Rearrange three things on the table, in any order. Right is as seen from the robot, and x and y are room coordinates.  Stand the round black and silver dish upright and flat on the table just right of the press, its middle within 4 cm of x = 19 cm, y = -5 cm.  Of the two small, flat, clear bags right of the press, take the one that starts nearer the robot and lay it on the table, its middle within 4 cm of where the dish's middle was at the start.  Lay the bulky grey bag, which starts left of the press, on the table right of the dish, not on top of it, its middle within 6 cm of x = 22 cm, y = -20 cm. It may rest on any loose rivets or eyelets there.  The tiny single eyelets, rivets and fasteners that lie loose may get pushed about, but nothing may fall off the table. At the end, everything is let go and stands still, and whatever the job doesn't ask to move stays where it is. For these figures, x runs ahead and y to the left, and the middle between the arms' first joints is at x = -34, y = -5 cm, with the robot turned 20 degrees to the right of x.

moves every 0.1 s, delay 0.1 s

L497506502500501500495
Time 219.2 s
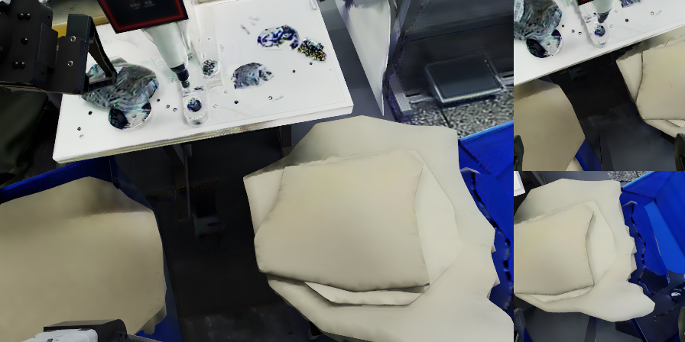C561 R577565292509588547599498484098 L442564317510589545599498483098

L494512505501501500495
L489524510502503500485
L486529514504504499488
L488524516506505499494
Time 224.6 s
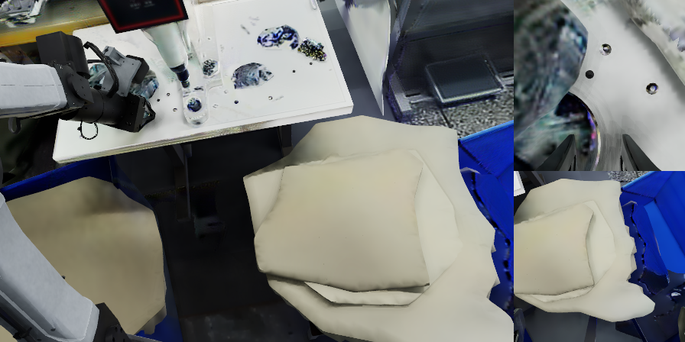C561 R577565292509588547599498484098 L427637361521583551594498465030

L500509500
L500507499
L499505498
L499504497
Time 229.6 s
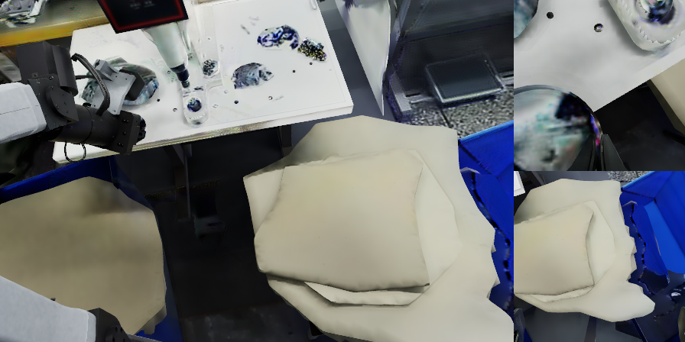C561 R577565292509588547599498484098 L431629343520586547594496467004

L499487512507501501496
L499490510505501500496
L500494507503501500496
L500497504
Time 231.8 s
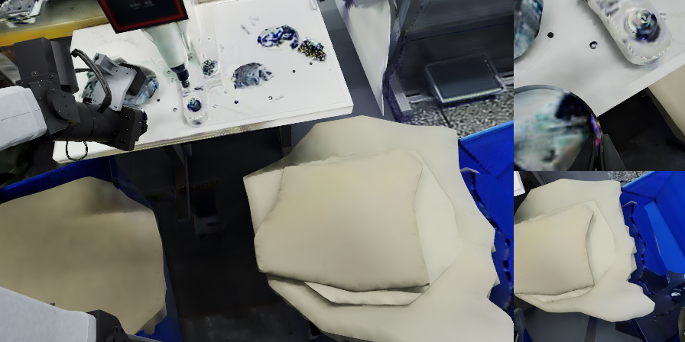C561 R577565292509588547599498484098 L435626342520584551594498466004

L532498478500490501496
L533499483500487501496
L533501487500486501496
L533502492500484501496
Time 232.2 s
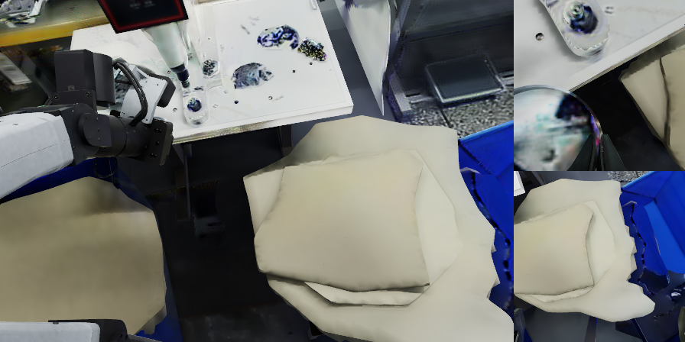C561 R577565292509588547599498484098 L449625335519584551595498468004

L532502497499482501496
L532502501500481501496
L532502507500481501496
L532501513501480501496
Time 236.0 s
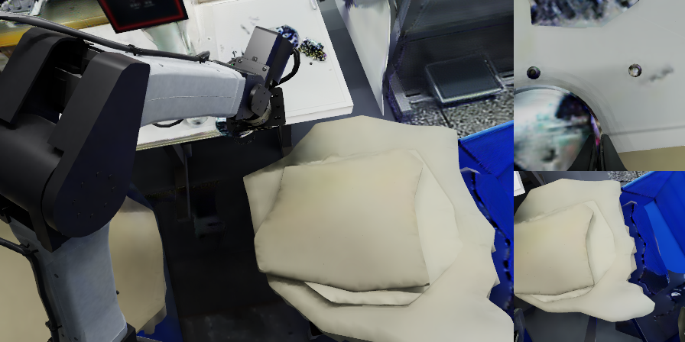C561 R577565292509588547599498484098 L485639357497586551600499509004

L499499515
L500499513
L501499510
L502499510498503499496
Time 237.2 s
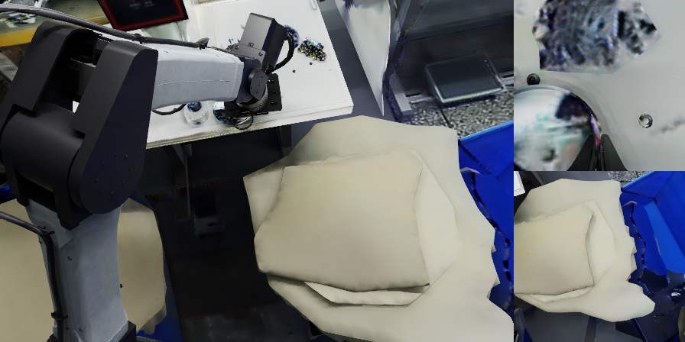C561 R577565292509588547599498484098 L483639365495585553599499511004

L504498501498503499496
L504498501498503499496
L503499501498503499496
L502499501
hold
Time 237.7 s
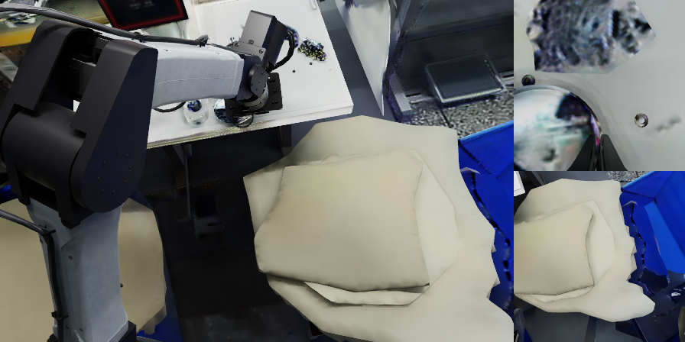C561 R577565292509588547599498484098 L484639365497586551600498509004

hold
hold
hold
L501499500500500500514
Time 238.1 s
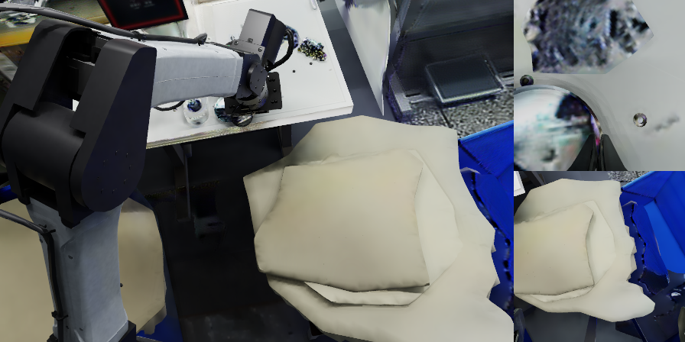C561 R577565292509588547599498484098 L484639365497586551600498508004

L500500500500500500511
L500500500500500500508
hold
hold
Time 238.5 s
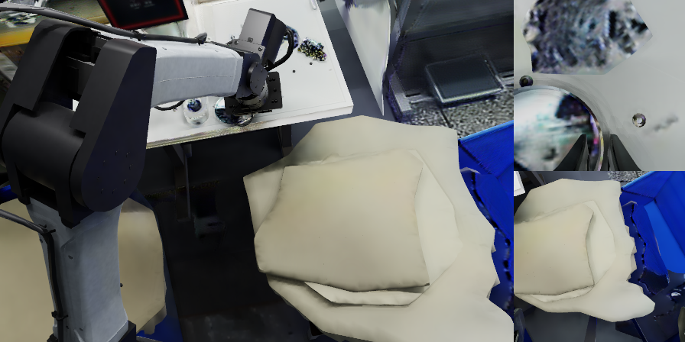C561 R577565292509588547599498484098 L484639365497586551600498508015

hold
L500496500
L500491500
L500479499
L500467499
L498460502503498500500
L496454505505496500500
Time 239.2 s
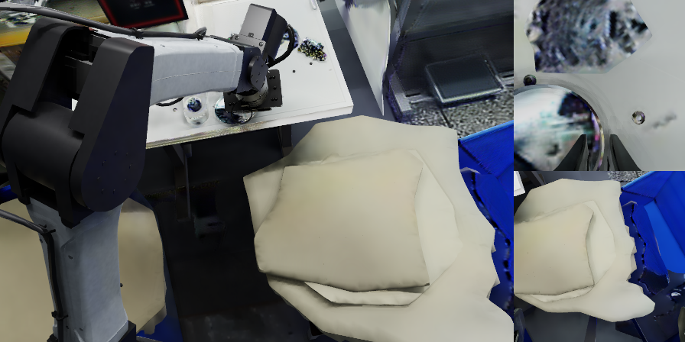C561 R577565292509588547599498484098 L484637365497587549600499508015

L490458514509491501500
L483466523512486503500
L475477530514482504494
L470487534515478505494
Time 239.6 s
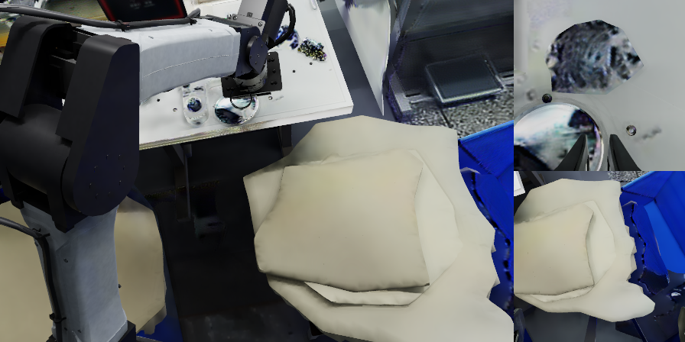C561 R577565292509588547599498484098 L483629369493584554599500513013

L469496538516477506500
L469502539516476506500
L471504537516477506500
L473501536517478505500
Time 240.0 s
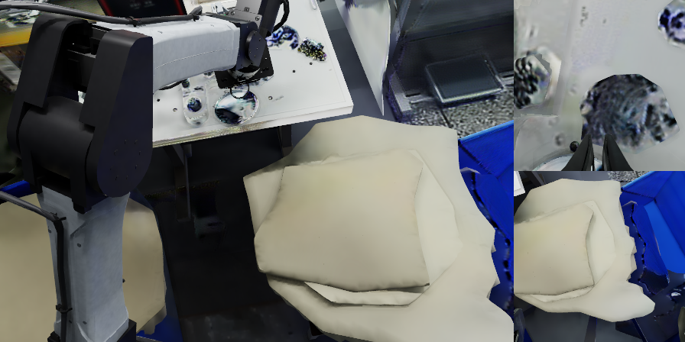C561 R577565292509588547599498484098 L475630379478577560595503531009

L477503529515482504500
L481506522513486503500
L485505514510490502500
L489505511508493501500
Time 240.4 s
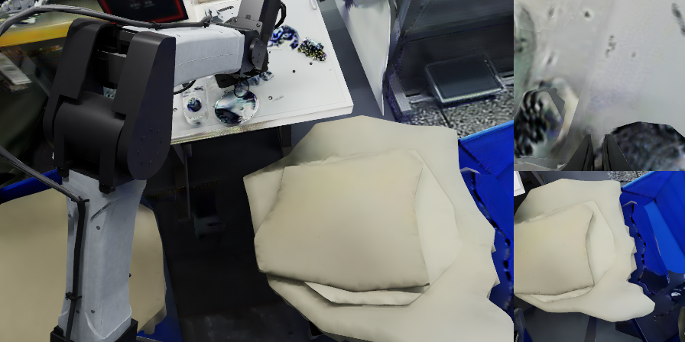C561 R577565292509588547599498484098 L470635386466570563590504544009

L492504508507494501500
L493505506506495500500
L493506504505496500500
L493507503504496501500
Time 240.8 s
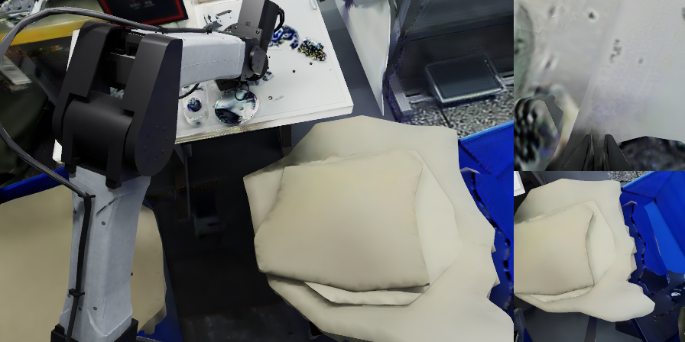C561 R577565292509588547599498484098 L469638388465568564589502546009

L493506502503496501500
L493509500502496501491
L493510499502496501491
L493508500503496501500
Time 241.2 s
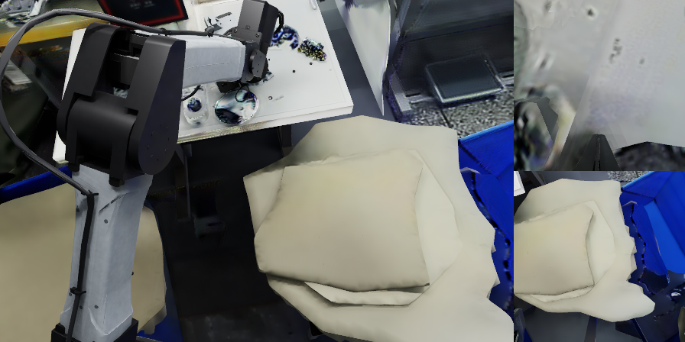C561 R577565292509588547599498484098 L468640389465568565589502547000

L493505500503496501500
L493505498502497501500
L493505497501497501500
L493505497501497501500
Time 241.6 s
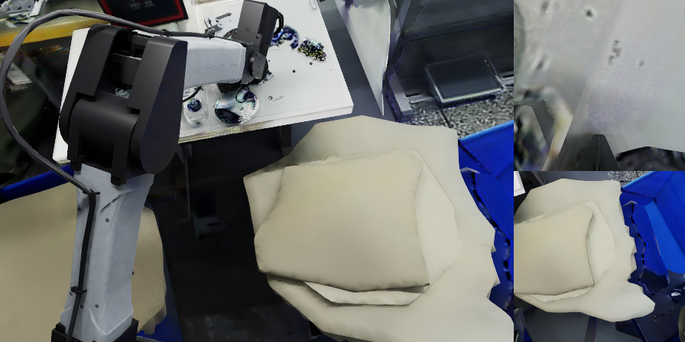C561 R577565292509588547599498484098 L468640389465567566588501547000

L493505497501497501500
L494505497501497501500
L495505496
L496505496
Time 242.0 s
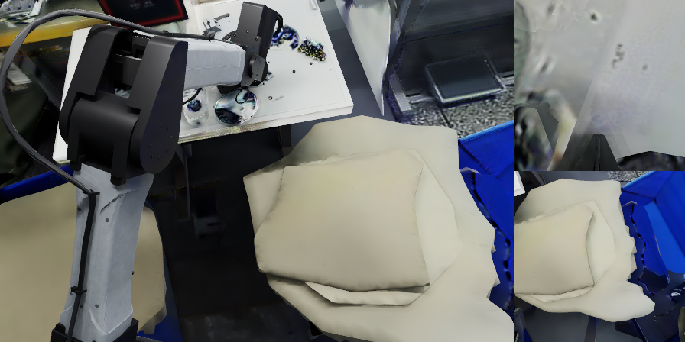C561 R577565292509588547599498484098 L468640390464565567588500548000

L497505496
L498505496497500501500
L498505496497500501500
L498505496497500501500
L498505496497500501500
L498504496497500501500
L498504496
L498504496
L499504497
L499503498
L499503498
L501503496
L503503495
L509503491
L514502487
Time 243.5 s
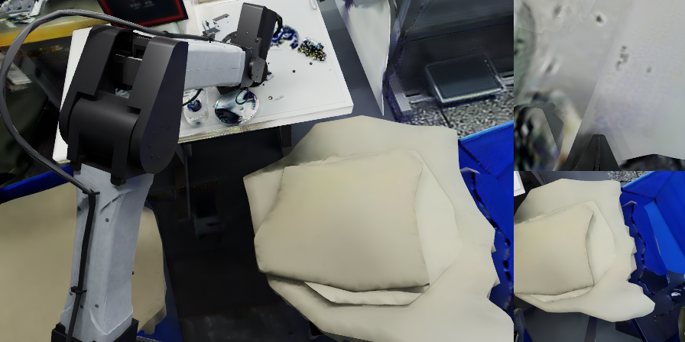C561 R577565292509588547599498484098 L467640390462564567587499550000

L519502482
L524502479
L530502477498502500500
L534501476497503499500
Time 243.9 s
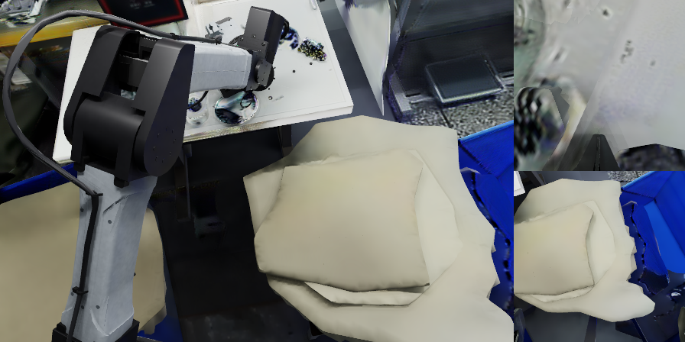C561 R577565292509588547599498484098 L468640387458562566585501553000

L535501477497504497500
L535501478497505496500
L531501482498505496500
L528501485498505496500
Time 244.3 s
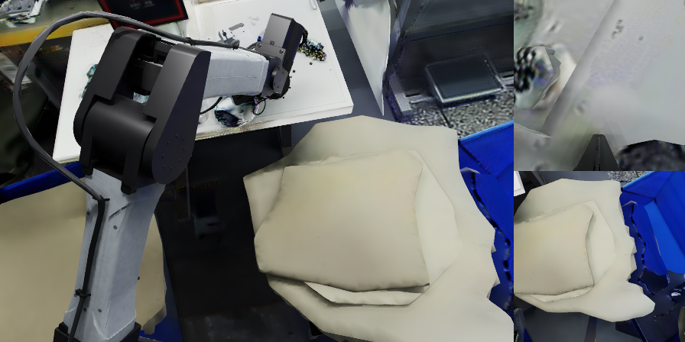C561 R577565292509588547599498484098 L474640382456562565584503554000

L524501489498505495500
L521501492498506495500
L519497495499506496500
L518494497501506497500
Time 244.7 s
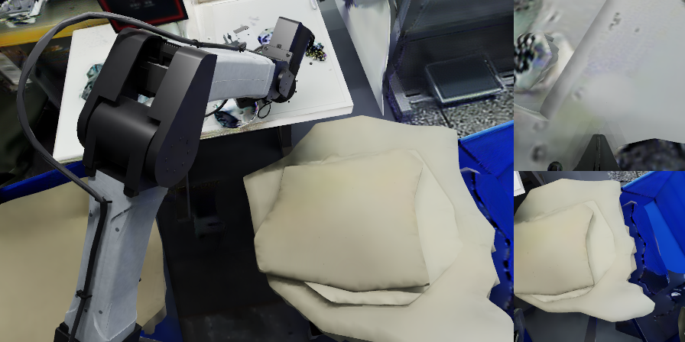C561 R577565292509588547599498484098 L475640380455562565584503555000

L517483499502506497514
L517473501502506498508
L520464501500508496516
L524455503499510494509
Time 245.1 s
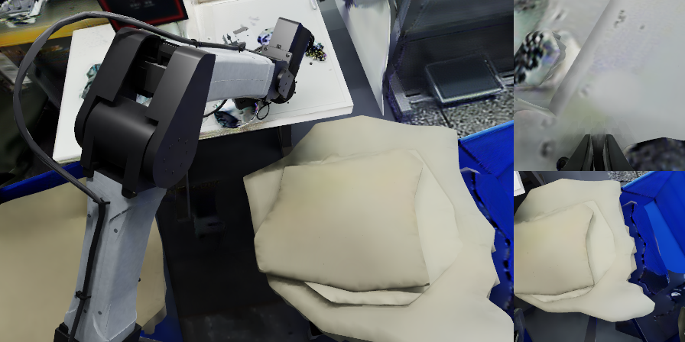C561 R577565292509588547599498484098 L474640379454562563584506554010

L528452505500515493517
L531450509502520491511
L533452512505525491515
L532457512507528491510
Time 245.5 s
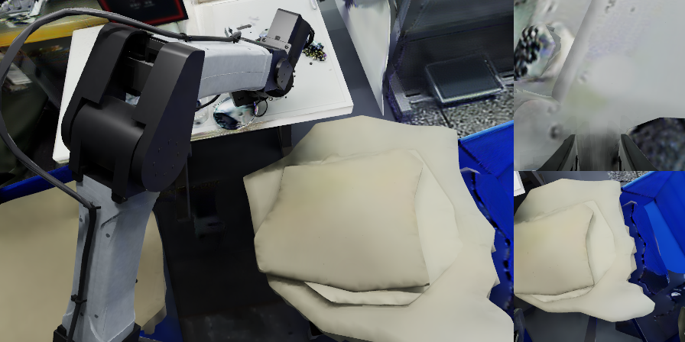C561 R577565292509588547599498484098 L477637376461570560589511544030

L533462515508530491515
L533462518510531491510
L534458522511532490514
L536455522512533490509
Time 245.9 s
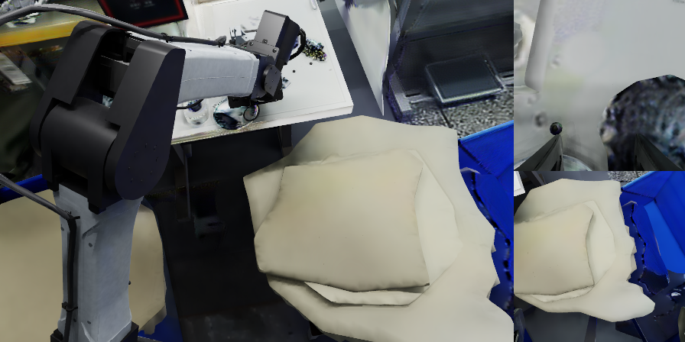C561 R577565292509588547599498484098 L479638373478576561597511521049

L537455521512533490514
L536456520512533490510
L535457519512532490516
L533459518512531491511
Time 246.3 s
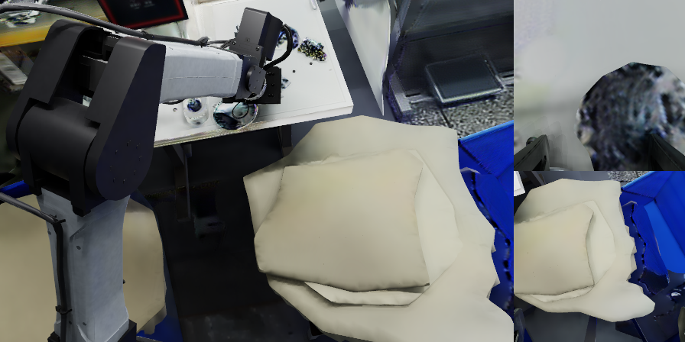C561 R577565292509588547599498484098 L483639374497579561600507496067

L530461518512525492517
L528463517511519492512
L526466518511515493506
L523466519511511493500
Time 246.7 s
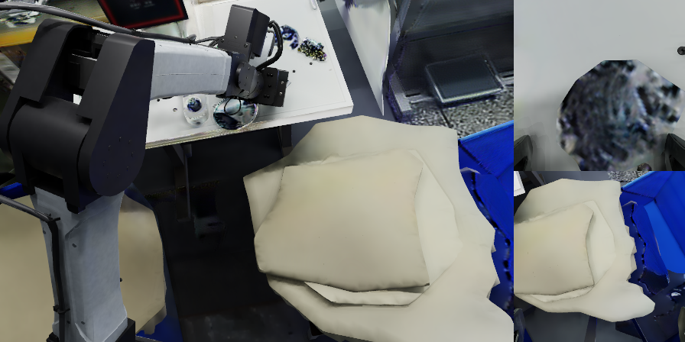C561 R577565292509588547599498484098 L485639375511581558597503478086

L519468521511508494505
L517470523511507494505
L517470523512506494500
L517471522512505494500
